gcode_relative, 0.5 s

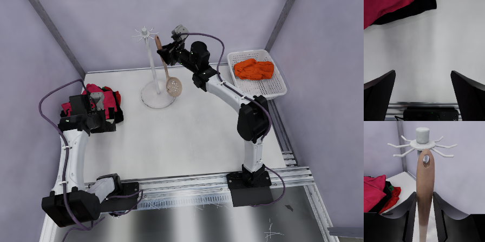R 501 48 374, 65 75 14, 75 -66 4, 23. L 248 327 191, 56 0 -83, -1 -100 -1, 83. Camera -162 9 932, 48 -3 -87, -8 -100 -1

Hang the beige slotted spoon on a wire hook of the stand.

T1 G91 G1 X3.4 Y3.9 Z-2.2 A0.0 B0.0 C0.0 S0.0
T2 G91 G1 X0.0 Y0.0 Z0.0 A0.0 B0.0 C0.0 S84.0
